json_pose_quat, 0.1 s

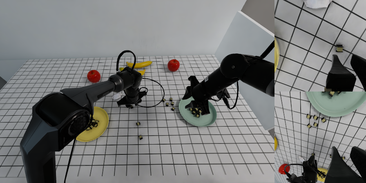R 309 -157 165, 21 24 -95, -96 -15 -25, 30. L 376 73 42, 13 5 -99, 43 -90 1, 29. Camera 28 33 583, 63 2 -78, 0 -100 -3
{"right": {"position": [0.309, -0.157, 0.165], "rotation": [0.163, -0.757, 0.633, -0.003], "gripper": 0.030}, "left": {"position": [0.376, 0.073, 0.042], "rotation": [0.010, -0.973, -0.219, -0.071], "gripper": 0.029}}

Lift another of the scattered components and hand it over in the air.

{"right": {"gripper": 0.031}, "left": {"position": [0.375, 0.074, 0.026], "rotation": [0.012, -0.973, -0.219, -0.070], "gripper": 0.030}}
